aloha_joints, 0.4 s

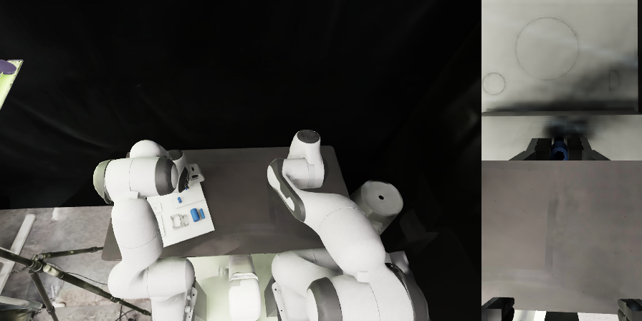R joints 0 -39 0 -159 -1 120 44, 331 -251 311, 1 -1 -100, 2 -100 1, 78. L joints 1 24 -3 -139 5 164 23, 481 227 40, 0 0 -100, 28 -96 0, 12. Camera -178 -7 1208, 57 -4 -82, -6 -100 1
[0.014, 0.427, -0.051, -2.429, 0.080, 2.855, 0.398, 0.15, 0.002, -0.677, -0.003, -2.767, -0.011, 2.098, 0.775, 1.00]

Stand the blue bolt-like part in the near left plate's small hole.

[0.100, 0.193, -0.070, -2.610, 0.042, 2.806, 0.500, 0.08, 0.002, -0.677, -0.003, -2.767, -0.011, 2.098, 0.775, 1.00]
